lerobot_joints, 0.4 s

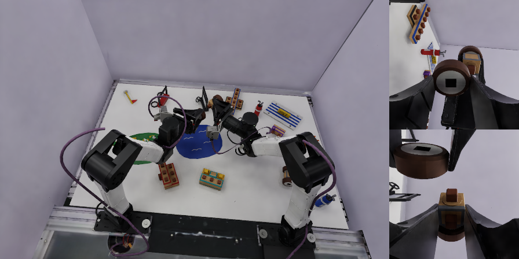R joints 27 113 55 60 -28 -91, 454 -7 210, 55 83 3, -2 -2 100, 31. L joints -31 101 40 55 -7 -89, 414 52 182, 91 -39 -10, 9 -6 99, 51. Camera -135 50 882, 56 2 -83, 7 -100 3
{"right_j1.pos": 27.3, "right_j2.pos": 112.6, "right_j3.pos": 54.9, "right_j4.pos": 60.1, "right_j5.pos": -28.3, "right_j6.pos": -90.8, "right_grip.pos": 34, "left_j1.pos": -30.8, "left_j2.pos": 100.6, "left_j3.pos": 39.7, "left_j4.pos": 55.2, "left_j5.pos": -6.7, "left_j6.pos": -89.2, "left_grip.pos": 56}

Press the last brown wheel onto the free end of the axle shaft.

{"right_j1.pos": 27.3, "right_j2.pos": 112.6, "right_j3.pos": 54.9, "right_j4.pos": 60.2, "right_j5.pos": -28.3, "right_j6.pos": -90.8, "right_grip.pos": 0, "left_j1.pos": -32.2, "left_j2.pos": 102.2, "left_j3.pos": 42.8, "left_j4.pos": 59.3, "left_j5.pos": -7.9, "left_j6.pos": -89.6, "left_grip.pos": 12}
